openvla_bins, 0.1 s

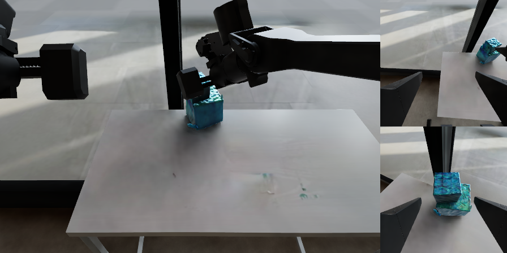R 41 -111 579, -33 2 94, 89 -32 32, 86. L -221 -63 335, -6 -6 100, 100 -4 5, 86. Camera 495, 0 -72 -70

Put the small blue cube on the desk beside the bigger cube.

125 128 136 128 127 127 255 128 128 128 128 128 128 255
